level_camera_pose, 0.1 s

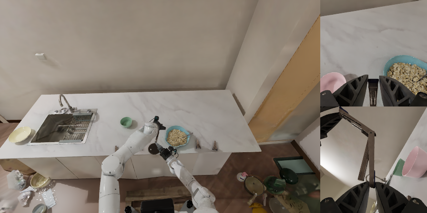R -50 1124 665, -65 -23 72, 13 91 41, 7. L -24 1001 762, 23 67 71, 95 0 -31, 16. Camera 1250, -1 72 69, 100 2 0
R488781416435477572513591541007 L494750440523567571595500469016

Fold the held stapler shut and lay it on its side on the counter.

R488781416435477572513590541000 L492749434522570568595500469000
